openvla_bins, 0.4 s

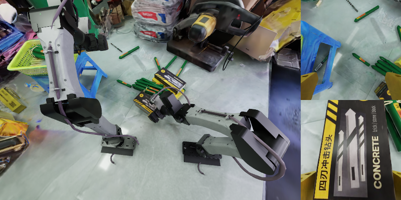R 31 55 700, -52 2 85, 61 -69 39, 93. L -267 -244 540, -5 -16 99, 99 -13 3, 93. Camera 712, -5 -47 -88

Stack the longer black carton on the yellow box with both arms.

127 128 128 128 128 128 255 171 158 145 113 167 221 255
